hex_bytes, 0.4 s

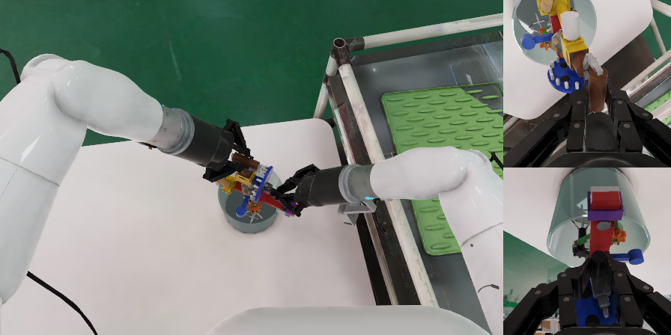R 62 857 308, -51 83 22, -42 -2 -91, 14. L -12 740 335, 44 88 20, 40 -39 83, 18. Camera 1037, 0 92 40, 100 0 0

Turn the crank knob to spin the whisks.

7F68C27F7800800800FFF800800800800800800FFF
